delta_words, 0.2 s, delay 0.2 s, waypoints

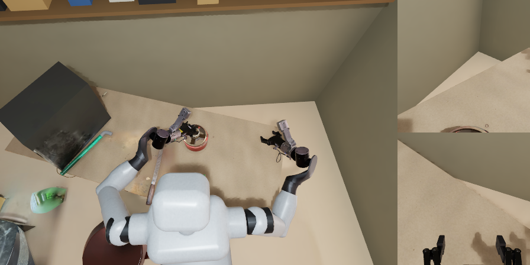R 371 1138 581, -36 58 74, 90 0 43, 71. L -37 1109 620, 60 56 57, 69 0 -72, 11. Camera 1278, -1 88 47, 100 1 0

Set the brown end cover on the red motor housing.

L right 2 up 1 ccw 1 close 11
